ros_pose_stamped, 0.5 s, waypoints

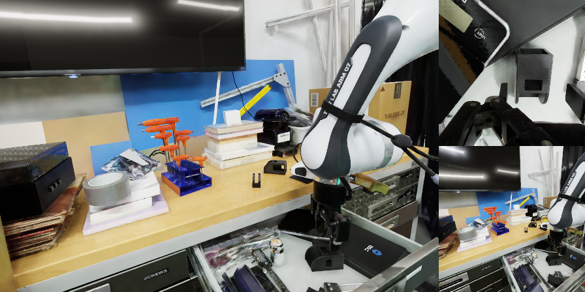R 456 -37 270, 0 0 -100, -94 34 0, 64. Camera 98 374 652, 91 -34 -23, -36 -93 -7
pose: {position: {x: 0.4561, y: -0.0365, z: 0.2701}, orientation: {x: -0.576, y: 0.817, z: 0.000, w: 0.002}}
gripper: {position: 0.0643}

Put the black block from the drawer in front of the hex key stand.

pose: {position: {x: 0.4574, y: -0.0360, z: 0.2229}, orientation: {x: -0.574, y: 0.819, z: 0.001, w: 0.001}}
gripper: {position: 0.0639}
